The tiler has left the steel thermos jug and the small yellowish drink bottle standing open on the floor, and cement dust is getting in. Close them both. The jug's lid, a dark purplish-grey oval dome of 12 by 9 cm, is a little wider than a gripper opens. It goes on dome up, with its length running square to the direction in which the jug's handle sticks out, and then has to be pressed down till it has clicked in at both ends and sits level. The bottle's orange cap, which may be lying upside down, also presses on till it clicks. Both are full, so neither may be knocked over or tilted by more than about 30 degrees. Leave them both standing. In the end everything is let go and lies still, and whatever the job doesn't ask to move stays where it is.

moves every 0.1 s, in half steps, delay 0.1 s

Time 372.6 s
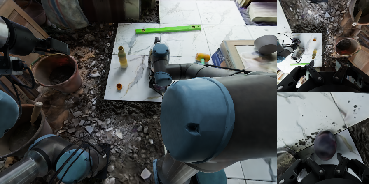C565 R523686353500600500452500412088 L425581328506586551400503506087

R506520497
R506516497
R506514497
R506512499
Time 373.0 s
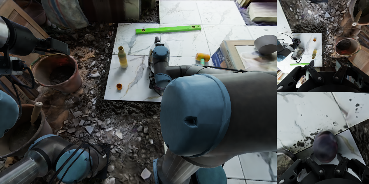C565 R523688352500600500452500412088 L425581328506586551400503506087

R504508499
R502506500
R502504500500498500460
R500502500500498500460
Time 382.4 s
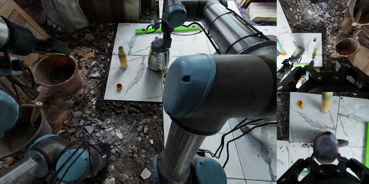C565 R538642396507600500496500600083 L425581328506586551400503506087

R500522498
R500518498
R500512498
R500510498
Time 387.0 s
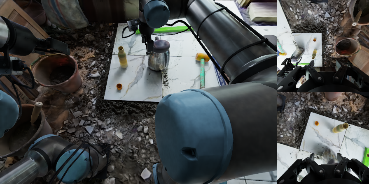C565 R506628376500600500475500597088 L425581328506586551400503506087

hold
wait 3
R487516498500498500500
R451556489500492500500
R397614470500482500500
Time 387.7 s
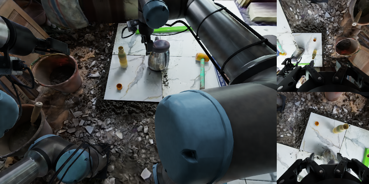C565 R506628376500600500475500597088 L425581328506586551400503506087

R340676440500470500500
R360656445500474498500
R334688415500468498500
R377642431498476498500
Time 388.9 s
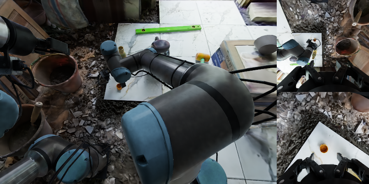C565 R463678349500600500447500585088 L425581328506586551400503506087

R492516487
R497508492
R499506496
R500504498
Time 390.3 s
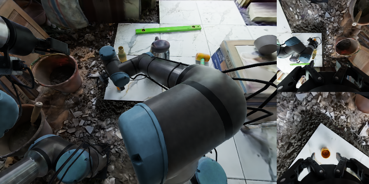C565 R461682347500600500446500584082 L425581328506586551400503506087

R498522502500500500480
R498522502500500500490
R498522500500500500492
R500520500500500500491
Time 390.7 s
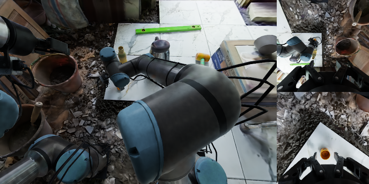C565 R461684347500600500446500584066 L425581328506586551400503506087

R500518498
R500514498500500500460
R500510500500500500460
R500506500500500500460
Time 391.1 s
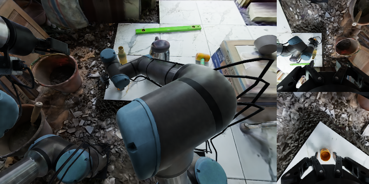C565 R461686347500600500446500584061 L425581328506586551400503506087

hold
R500502500500500500460
R500502500500500500460
R500490500500500500460
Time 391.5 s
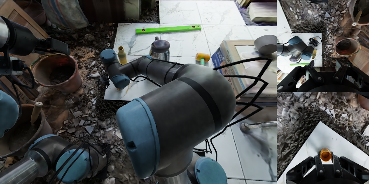C565 R461687347500600500446500584041 L425581328506586551400503506087

R500478500500500500460
R500466498
R500462500
R498466502
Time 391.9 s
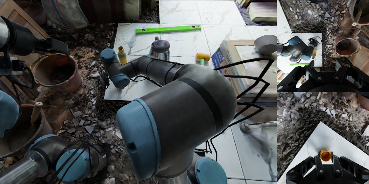C565 R461686347500600499446501584041 L425581328506586551400503506087

R498476502
R498484502
R498488502
R498492502
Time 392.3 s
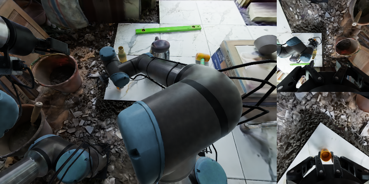C565 R461683347500600500446500584041 L425581328506586551400503506087

R498494500
hold
hold
hold
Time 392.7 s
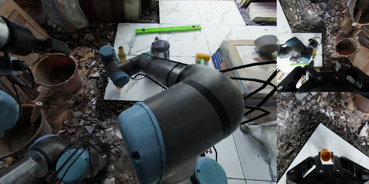C565 R461682347500600500446500584041 L425581328506586551400503506087

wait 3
R499504496497498505490
R499506492494496509490
R497506486489496516490
R495506483486494523490
R492500479483492532490
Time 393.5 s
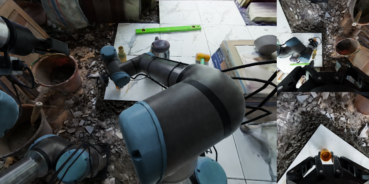C565 R460682346496600498445500584041 L425581328506586551400503506087

R487496476481492538490
R485488474478490547490
R481480473478490555490
R479468475479490563490
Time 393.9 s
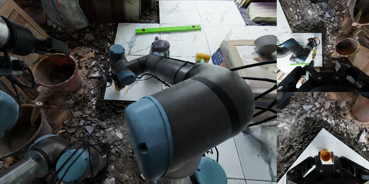C565 R458682344482598489442498582041 L425581328506586551400503506087

R478454480483492570490
R477438486486492576490
R477420494491494581490
R480404504498498586490
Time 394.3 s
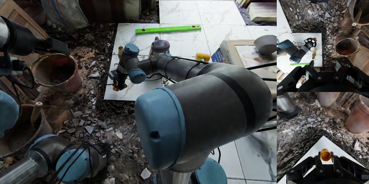C565 R456677341456588480441488580041 L425581328506586551400503506087

R488386514503500591490
R499370527509506594490
R511354537516510595490
R525342548522514596490
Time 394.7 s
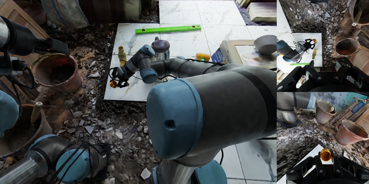C565 R453665342427565480449468580041 L425581328506586551400503506087

R541332557528520595490
R559324564532524594490
R578320569537530591490
R596320570539534588490
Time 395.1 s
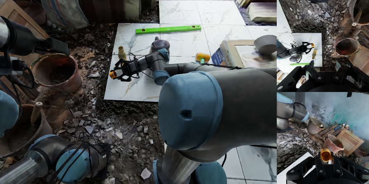C565 R457645348406533491473444578041 L425581328506586551400503506087

R612322569542538582490
R626328566543542577490
R635338560542544572490
R642348555541546566490
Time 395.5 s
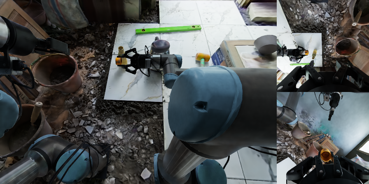C565 R469624356400498508507428569041 L425581328506586551400503506087

R645362548540546560490
R644376540537544554490
R636392532533542547490
R624408524530538539490
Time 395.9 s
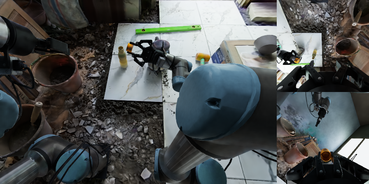C565 R486607363408470524538423552041 L425581328506586551400503506087

R609424518524534532490
R590442512519528525490
R567460508513520518490
R543476504508514513490
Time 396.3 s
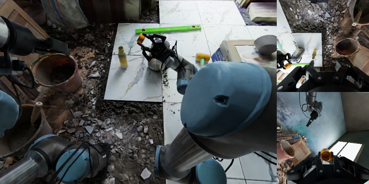C565 R499597365417454532555425537041 L425581328506586551400503506087

R525486503505508507490
R514492501503504504490
R506496501
R504498501
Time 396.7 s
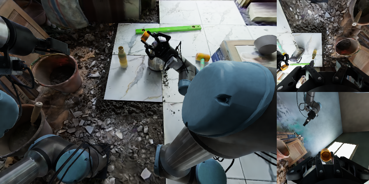C565 R503594365420450534560427533041 L425581328506586551400503506087

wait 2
L504500501498498498500
L513504504495496493500
L530508509489490486500
L552512515481484477500
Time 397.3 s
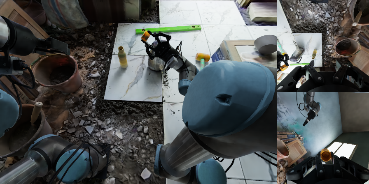C565 R504594366421450534560427532041 L425581328506586550400504506087

L571516521471478467500
L593520528462470458500
L610522533452462452500
L625524538443454445500
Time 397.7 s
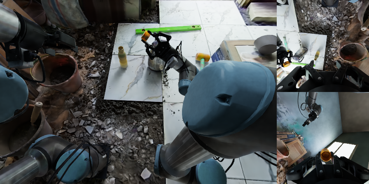C565 R504594366421450534560427532041 L433583331514590541401517496087

L638524542433446443500
L649524546424438441500
L656524550416432442500
L659520556408426444500
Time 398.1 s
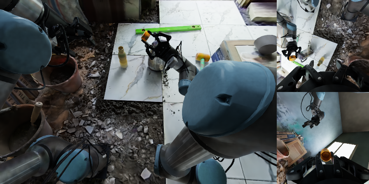C565 R504594366421450534560427532041 L449586336529593521411535469087

L658518562401422447500
L655514569396422452500
L650512574392422457500
L643510581391422461500
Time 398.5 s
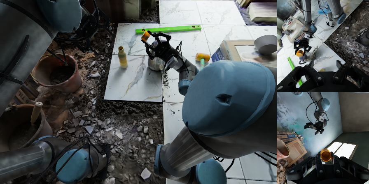C565 R504594366421450534560427532041 L468589343547588497435532431087

L634510587390426466500
L622508589393430471500
L611508591396436475500
L596508590403442479500
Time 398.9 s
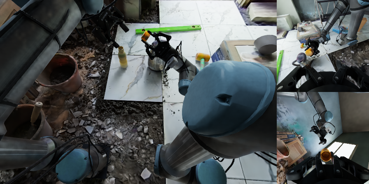C565 R504594366421450534560427532041 L485590352564573477464502407087

L581508585414450484500
L565508577424458488500
L551508564439468489500
L535506548456476492500
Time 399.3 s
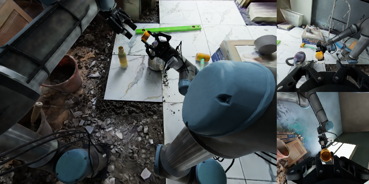C565 R503594366421450534560427532041 L495591362575557468484468407087

L522504532471486495500
L513502518483492497500
L506502511492496499500
L503502506
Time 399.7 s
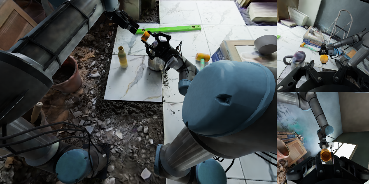C565 R503594366421450534560427532041 L499592367579550466490455411087

hold
hold
hold
hold
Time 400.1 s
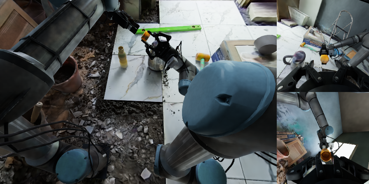C565 R503594366421450534560427532041 L499592367579550465491454412087

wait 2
L504500497
L508502497
L515504493500500500488
L521508490500500500488
L526512487500500500481
L528512485500500500481
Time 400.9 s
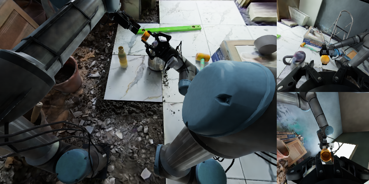C565 R503594366421450534560427532041 L500592367579550466491454412084

L530514484500500500483
L530514484500500500488
L530514484500500500488
L528514485500500500490
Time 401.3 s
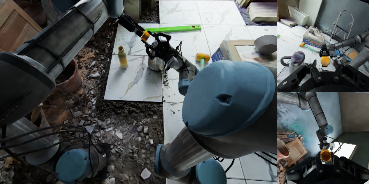C565 R503594366421450534560427532041 L504594366579550466491454412067

L522512486500500500492
L518510488500500500494
L513506492500500500460
L509502492500500500460
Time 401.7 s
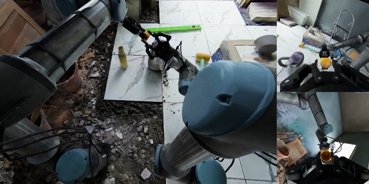C565 R503594366421450534560427532041 L506596365579550466491454412059

L505500495500500500460
L503500495500500500460
L501498496500502500460
L501500496500502500460
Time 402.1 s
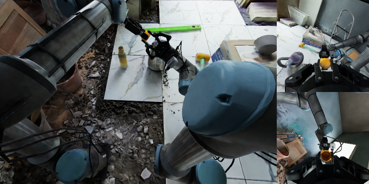C565 R504594366421450535560427532041 L507596364580550466491454412041

R500500498502500500540 L501500496500502500460
R500500498500500500540 L499500496500500500460
R500500498500500500540 L500500498
R500502498500500500540 L498498498
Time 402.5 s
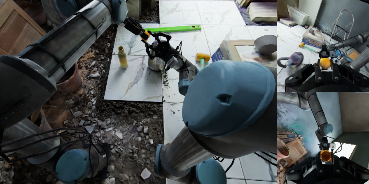C565 R504594366421450534560427532043 L507596364580550466491454412041

R500502498500500500540 L490494502
R500500500500500500526 L483490505
R500500500500500500511 L477486506
R500500500500500500508 L475482509
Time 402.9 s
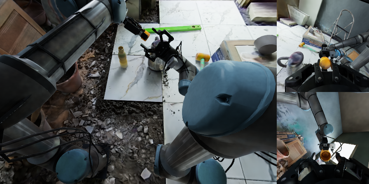C565 R504594365421450534560427532082 L506596364580550466491454412041

L476484511
L477486510
L479488510
L481490508
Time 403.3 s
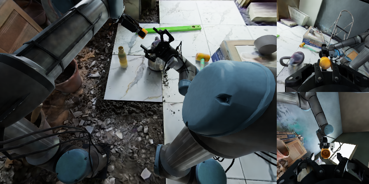C565 R504594365421450534560427532088 L504594366580550466491454412041

L483492507
L487494505
L489492504
L489492504
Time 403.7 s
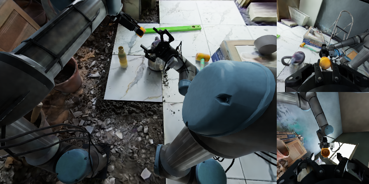C565 R504594365421450534560427532088 L502592366580550466491454412041

L491492504
L491492504
L491492504
L492494503
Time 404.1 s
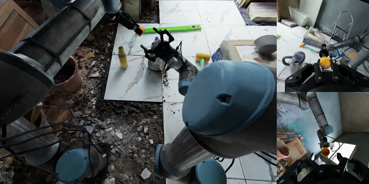C565 R504594365421450534560427532088 L501591367580550466491454412041

L492494503
L492494503
L494494503
L494494503
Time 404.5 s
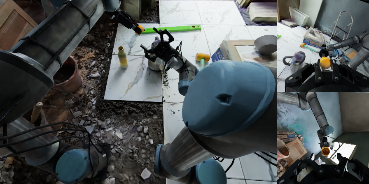C565 R504594365421450534560427532088 L500590367580550466491454412041

L494494503
L494496503
L492496501
L492496501
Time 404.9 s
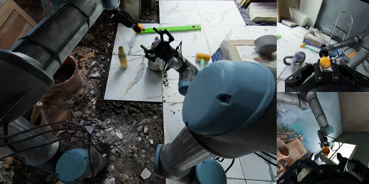C565 R504594365421450534560427532088 L499590367580550466491454412041

L492494501
L494496501
L496496501
hold
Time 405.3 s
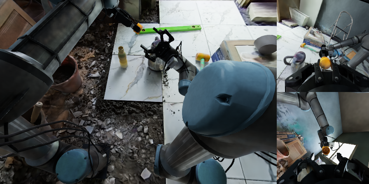C565 R504594365421450534560427532088 L499589368580550466491454412041

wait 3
L496508503502502502490
L491526504506504509490
L481554510512508518490
L468584516518512531490
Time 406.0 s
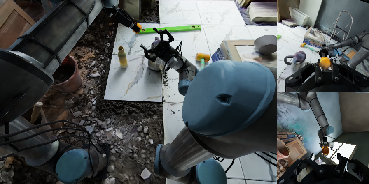C565 R504594365421450534560427532088 L498590368579551466491454411041

L456614524524516542490
L438638536530518553490
L422652549536520562490
L404658565541520570490
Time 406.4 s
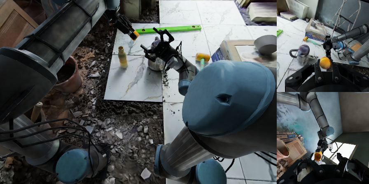C565 R504594365421450534560427532088 L493602371567566467493462408041

L391656579544520575490
L381644591547520577490
L376628600547518577490
L379606604544516573490
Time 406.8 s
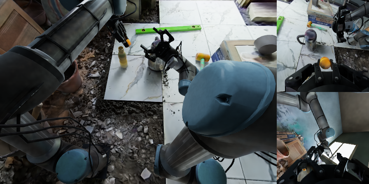C565 R504594365421450534560427532088 L482619378545586475494475403041

L387584602541514568490
L399562594537510558490
L417544578531508549490
L438530558523506536490
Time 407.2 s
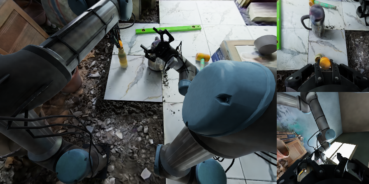C565 R504594365421450534560427532088 L466632391513599492493493401041

L460518538515504524490
L477510520508502513490
L490506510503502508490
L497504505
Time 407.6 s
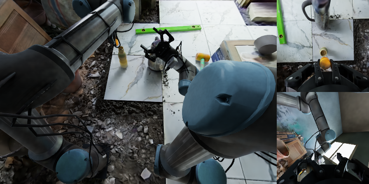C565 R504594365421450534560427532088 L460634397501600499491499400041

L500504500
hold
hold
hold
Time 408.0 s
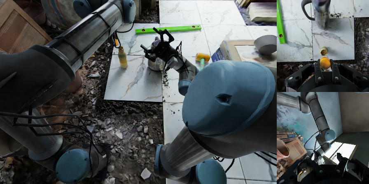C565 R504594365421450534560427532088 L460635397500600500491499400041

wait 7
L504502501
L508504501
L516508501
L525512502
L529516503
L533518502
L533520502
